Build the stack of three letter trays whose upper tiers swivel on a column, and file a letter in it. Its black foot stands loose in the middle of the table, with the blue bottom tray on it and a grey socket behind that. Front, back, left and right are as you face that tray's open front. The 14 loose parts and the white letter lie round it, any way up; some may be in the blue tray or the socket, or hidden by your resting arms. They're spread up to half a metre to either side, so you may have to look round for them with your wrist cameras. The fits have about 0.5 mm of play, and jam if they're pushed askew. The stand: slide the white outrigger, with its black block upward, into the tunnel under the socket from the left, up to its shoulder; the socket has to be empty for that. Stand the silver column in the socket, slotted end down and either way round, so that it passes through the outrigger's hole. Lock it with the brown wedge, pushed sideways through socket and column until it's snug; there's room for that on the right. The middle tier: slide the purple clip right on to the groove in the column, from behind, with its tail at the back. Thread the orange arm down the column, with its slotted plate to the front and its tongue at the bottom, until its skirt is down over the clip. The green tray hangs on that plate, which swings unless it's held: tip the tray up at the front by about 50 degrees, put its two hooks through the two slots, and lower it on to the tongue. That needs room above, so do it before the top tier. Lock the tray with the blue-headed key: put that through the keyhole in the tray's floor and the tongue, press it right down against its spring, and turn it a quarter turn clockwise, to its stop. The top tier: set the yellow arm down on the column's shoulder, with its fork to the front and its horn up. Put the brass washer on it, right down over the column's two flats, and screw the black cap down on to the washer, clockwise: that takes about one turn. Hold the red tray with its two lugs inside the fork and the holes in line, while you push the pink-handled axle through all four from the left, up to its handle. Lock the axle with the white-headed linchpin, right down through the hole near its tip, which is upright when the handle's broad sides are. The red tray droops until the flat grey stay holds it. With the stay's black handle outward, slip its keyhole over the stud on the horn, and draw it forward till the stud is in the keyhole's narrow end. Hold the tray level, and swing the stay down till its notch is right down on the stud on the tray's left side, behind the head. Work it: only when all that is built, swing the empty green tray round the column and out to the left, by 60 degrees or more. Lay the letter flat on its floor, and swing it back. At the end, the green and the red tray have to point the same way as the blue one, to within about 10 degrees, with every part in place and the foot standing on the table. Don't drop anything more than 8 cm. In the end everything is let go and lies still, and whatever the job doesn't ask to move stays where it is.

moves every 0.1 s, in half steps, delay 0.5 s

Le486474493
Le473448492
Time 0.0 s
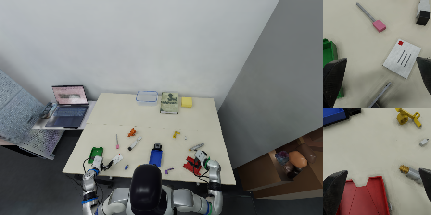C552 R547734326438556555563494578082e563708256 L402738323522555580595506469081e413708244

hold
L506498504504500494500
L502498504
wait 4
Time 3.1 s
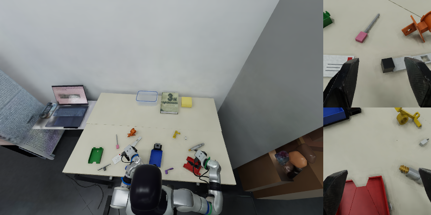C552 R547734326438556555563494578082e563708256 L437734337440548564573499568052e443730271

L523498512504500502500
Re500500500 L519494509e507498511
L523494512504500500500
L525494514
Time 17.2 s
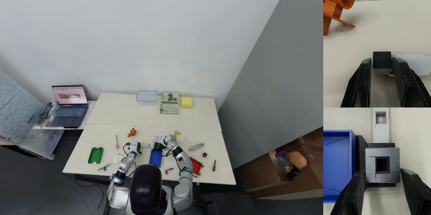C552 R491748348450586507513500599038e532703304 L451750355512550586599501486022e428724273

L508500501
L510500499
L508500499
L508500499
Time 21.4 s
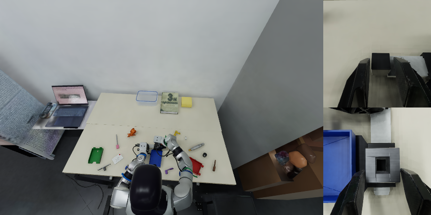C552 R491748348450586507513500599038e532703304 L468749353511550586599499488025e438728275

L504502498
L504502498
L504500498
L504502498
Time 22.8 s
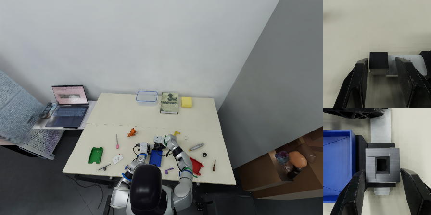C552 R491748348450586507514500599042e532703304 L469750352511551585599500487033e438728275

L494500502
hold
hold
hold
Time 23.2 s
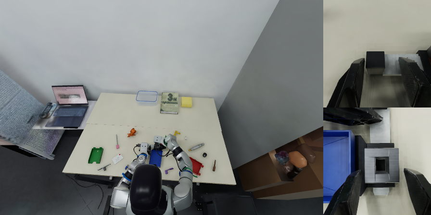C552 R491748348450586507514500599046e532703304 L469750352512550585599500486038e439728275

hold
R510482499 L497492486
R520466498 L496484472
R538454497502496494500 L499476464
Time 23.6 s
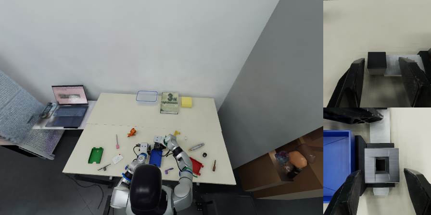C552 R491748348450586507514500599046e532703304 L469750352512550586599500486038e438728275

R546452495503492490500 L499472464500502498500
R562460497505488482500 L504472470498512498500
R573474495504486476500 L508472479498520500500
R572482497504484474500 L511476485498524500500
R574486500506482474500 L513478485498526498500
R578488500506482472500 L513476487500528496500
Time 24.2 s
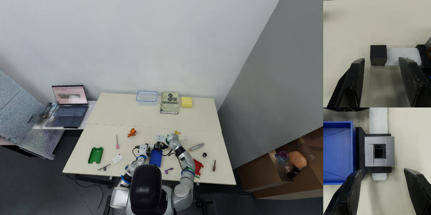C552 R496743348452587507513499599046e537701303 L468748348511550586599501487038e437728272

R576492500506484474500e531466492 L511478489500526496500
R576494500506482472508e529464492 L511476489500526498522
R578498498504482472508 L511476489498528498522
R568502497504482476505 L509478489498526498512
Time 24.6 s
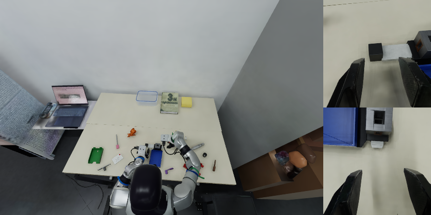C552 R508738347462593505505497600046e543696303 L468743344519550584597502477038e433727271

R576502500504484476500 L507476488498524498500
R584502502506484472500 L509474489500526496500
R580502502504486474500 L507476490500524498500
R582504500504486472500 L507476490500524498500
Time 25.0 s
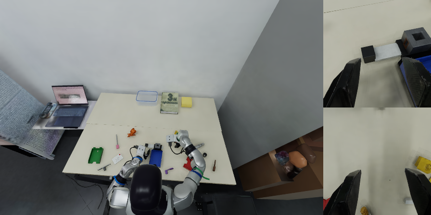C552 R521736347477597506496493600049e548691301 L470741343531550581593502464047e428724272

R584508500506484472500e517480489 L507472490500524496500
R582508502506486472500e515480489 L505474492500524496500
R574512500504488476500 L504474494500522496500
R562516499504490480500 L504476496500520496500
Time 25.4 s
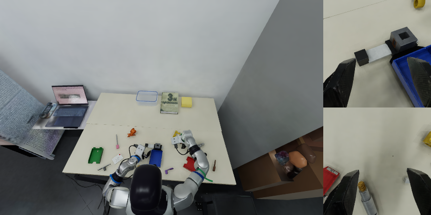C552 R535737347491599506483492598054e552688299 L471737340545551573585501447059e422720273

R560510501503492482500 L502478498500516498500
R552510500503494484500 L500480498500512498500
R540508499503496488500 L498484500500508498500
R536506499503498490500 L498486502500508498500
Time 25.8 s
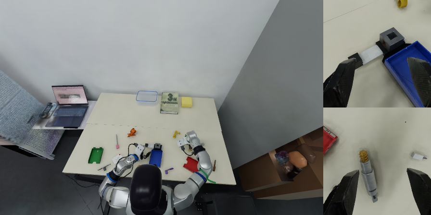C552 R548738346506599509472493596054e555686297 L473733338556551566576501435059e419716275

R532504500501498490500 L498484504502506498500
R530504500501498492500 L496486504502506498500
R530506498501500492500 L496486502500506498500
R526504500503498492500 L496486504500506498500
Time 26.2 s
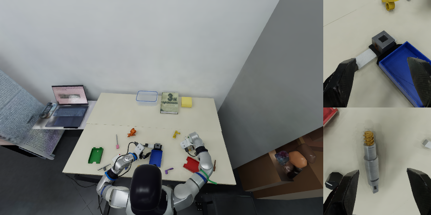C552 R555740347514598512465494593054e556686296 L474731337563551559568501427059e416713276

R528504498503500492500 L496486504502504498500
R524502498500502494500 L496488506
R518502497 L495490508
R514502499 L493492508
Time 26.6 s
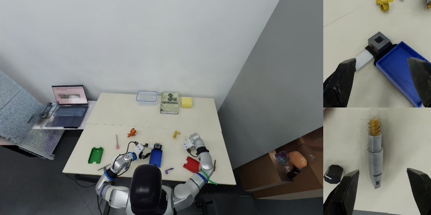C552 R559741347518598513461495592054e556686296 L474729336566551555564500423059e415712277

R510500499 L493492508
R510500499 L493494508
R510500499 L493494508
R508500499 L496496506
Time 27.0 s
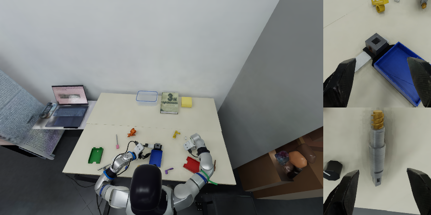C552 R561742347520597514460495592054e556686295 L475728335569550553561500421059e415711277

R506500498
hold
hold
hold
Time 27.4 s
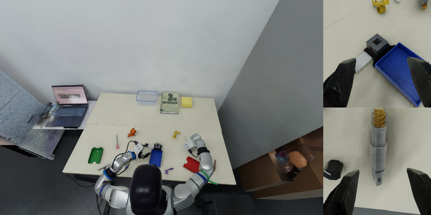C552 R562742347521597514460496592054e556686296 L474728336568550553562500421059e415711277

hold
R504516502506500502487
R508528503512500503487
R510532503514500503492
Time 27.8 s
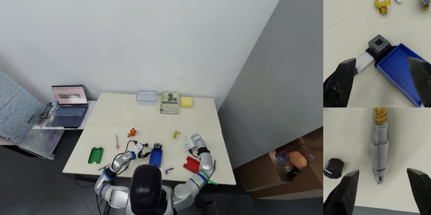C552 R562742346521597514461496592054e556686295 L474728336568550554562500422059e415711277

R506524506512500503500
R499516508508500503500
R500512506
R502514506
R504516504
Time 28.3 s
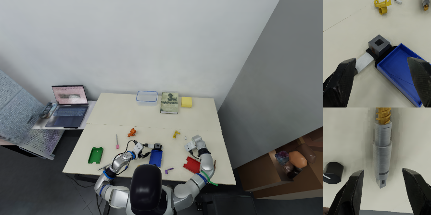C552 R564745346521596517462492592042e557687294 L474728336568549554562500422059e415711277

R502518504
R504518502
R502514502
R502508500
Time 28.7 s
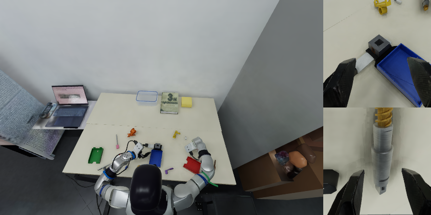C552 R564748347519596521462488592041e557689294 L474728336568549554562500422059e415711277

hold
hold
hold
hold
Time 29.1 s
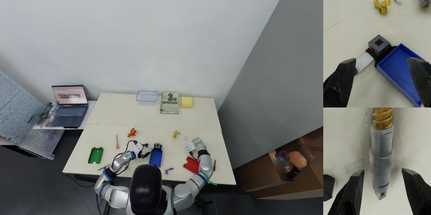C552 R565751348519596521462487592041e556690295 L474728336568549554562500422059e415711277

hold
R500500500502500500460
R500500500502500500460
R500498502502500500474
R500498502500500500478
R500498500500500500478
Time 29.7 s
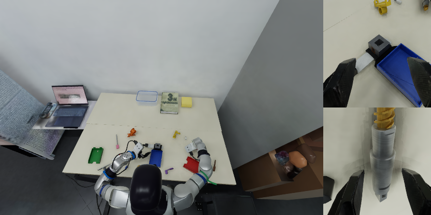C552 R565752348519596521462487592041e556691295 L474728336568549554562500422059e415711277

R498498500500500500478
hold
hold
hold
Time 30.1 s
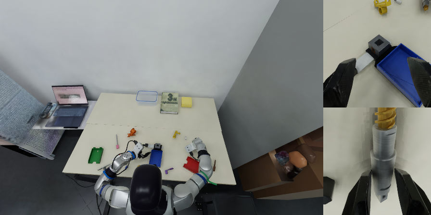C552 R565752348519596521462487592024e556691295 L474728336568549554562500422059e415711277

hold
hold
hold
hold
R490476503501502508490
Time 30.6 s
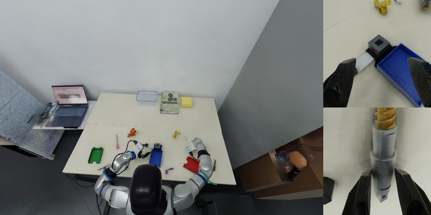C552 R565752348519596521462487592024e556690294 L474728336568549554562500422059e415711277

R478452502501504516490
R456430505504508530490
R435424507505510542490
R423428508504512548490
R421432510504514548490
R419444508504514548490
R419450506504516548490
R417458506504516550490
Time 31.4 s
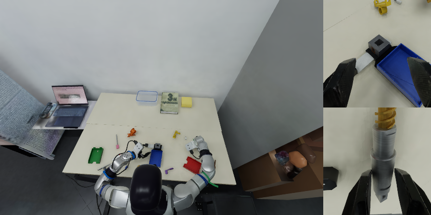C552 R563744347512597521467484593024e558687293 L474728336568549554562500422059e415711277

R418466502502516550490
R418468502502516550490
R419464506504518548490
R419464506504518548490
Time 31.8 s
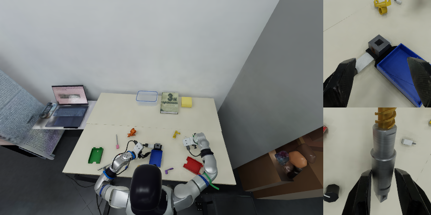C552 R551733348489597523481475595024e560684292 L474728336568549554562500422059e415711277

R419464504504518548490
R417466504504516548490
R417464504504518548490
R417466504504518548490
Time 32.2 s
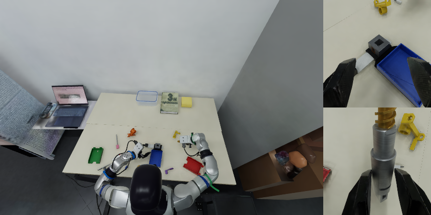C552 R539728348466590526499472596024e561684290 L474728336568549554562500422059e415711277

R416468502504518548490e498534496
R414470501504516548490e494540498
R415466504504518548490
R419460506506518549490
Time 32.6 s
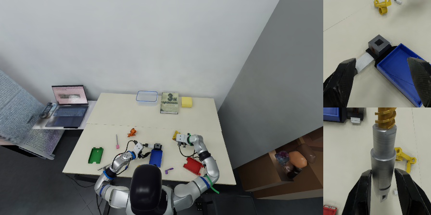C552 R527724349447579533518473595024e562686289 L474728336568549554562500422059e415711277

R420464502504518548490
R418470502506518549490
R418474500506518547490
R444478500506512533490
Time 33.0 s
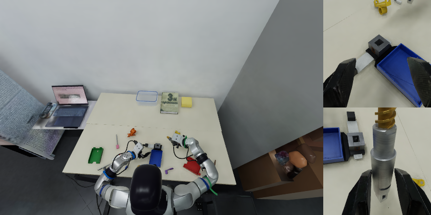C552 R514722349433563540536480591024e561692287 L474728336568549554562500422059e415711277

R456490499506508525490
R466504501504508520490
R460512497504506520490
R468510498505506514490
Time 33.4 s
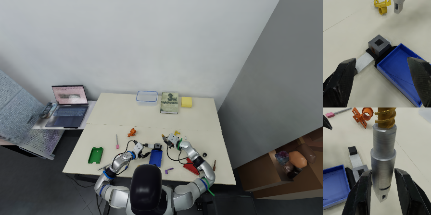C552 R501720349425544550551490585024e559699287 L474728336568549554562500422059e415711277

R478504500505504510490
R480504498503502508490
R484504499504502506490
R484506497504502506490
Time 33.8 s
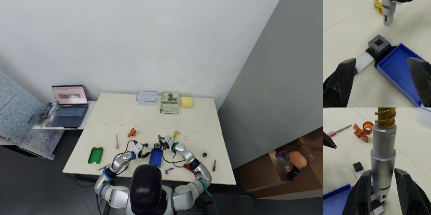C552 R493721349423534555557498582024e556705286 L474728336568549554562500422059e415711277

R484506497504500506490
R484504497504500506490
R484504497504500506490
R486500495504500506490
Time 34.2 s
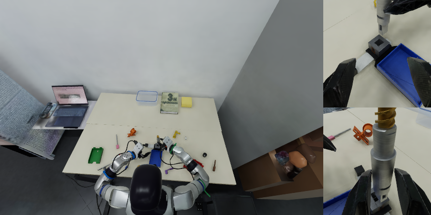C552 R491724349424530557560500580024e554709286 L474728336568549554562500422059e415711277

R488494497504500504490
R490490497
R490490497504498504490
R488488495504496504490
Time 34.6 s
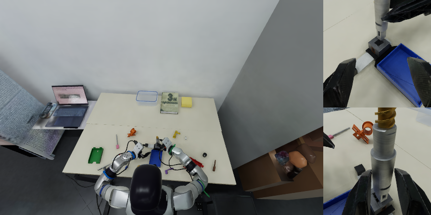C552 R489727349424529559561501579024e553711285 L474728336568549554562500422059e415711277

R488488495504496504490
R492490495
R494492498
R496494498
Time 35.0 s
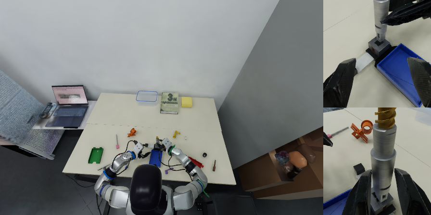C552 R489728349425529560562501578024e552711285 L474728336568549554562500422059e415711277

hold
hold
hold
hold
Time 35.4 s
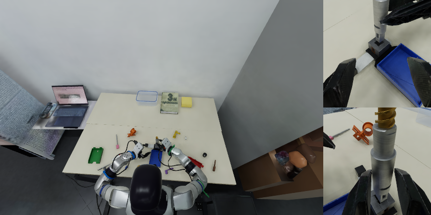C552 R488727349424528559562500579024e552711285 L474728336568549554562500422059e415711277

R500506502
R502512502502500502490
R502514504
R504512502
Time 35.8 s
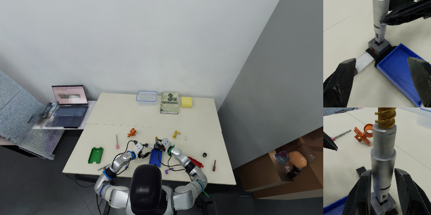C552 R488727348424527559561500579024e552712285 L474728336568549554562500422059e415711277

R500508500
R500506500
R500506500
R500506500
R500504498
hold
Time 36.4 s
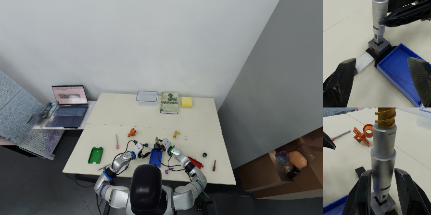C552 R488728349423525559561500579024e551713285 L474728336568549554562500422059e415711277

hold
hold
hold
R502506500
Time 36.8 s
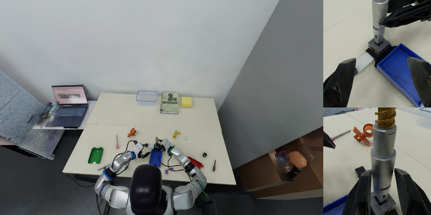C552 R488728349424525559561500579024e551713284 L474728336568549554562500422059e415711277

R502512500
R502516502498502500490
R500516502
R500510500
R500506500
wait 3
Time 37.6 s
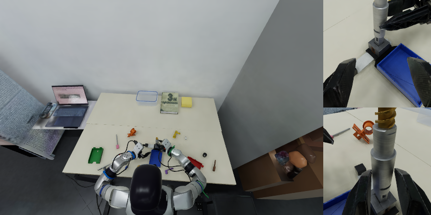C552 R488730349424526559562501579024e551713284 L474728336568549554562500422059e415711277

R500510500
R500518500
R500516500
R500514500
R500514500
R500516500
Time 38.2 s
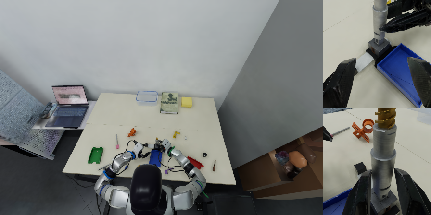C552 R488731349424526559562501579024e551714284 L474728336568549554562500422059e415711277

R500516500
R500516500
R500518500
R500512500
